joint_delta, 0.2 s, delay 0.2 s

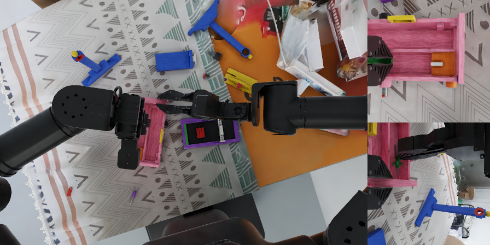R joints -49 -68 93 -128 -51 5 -4, 346 -17 63, 37 78 -50, 91 -42 0, 15. L joints -76 34 -93 -107 -23 -39 -84, 308 67 46, 1 0 -100, 43 90 0, 9. Camera 271 -55 808, -1 -1 -100, -31 -95 1

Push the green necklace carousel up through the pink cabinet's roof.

R500500500500500500500485 L508497493510484499512491
